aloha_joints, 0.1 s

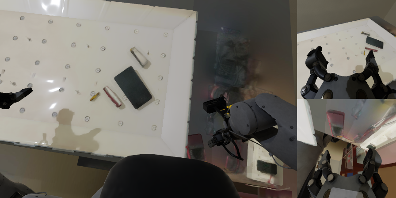R joints -107 50 121 -121 47 20 74, 278 -229 194, -17 -5 -99, 45 -89 -3, 107. L joints 92 -55 -154 -121 0 -29 -80, 352 454 334, 89 -35 -27, -36 -93 2, 121. Camera 191 23 879, 27 4 -96, 15 -99 0
[1.603, -0.956, -2.693, -2.104, 0.006, -0.509, -1.401, 1.00, -1.870, 0.880, 2.116, -2.109, 0.823, 0.351, 1.288, 0.89]

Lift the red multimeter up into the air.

[1.603, -0.956, -2.693, -2.104, 0.006, -0.509, -1.401, 1.00, -1.895, 0.871, 2.045, -2.158, 0.836, 0.368, 1.223, 0.89]
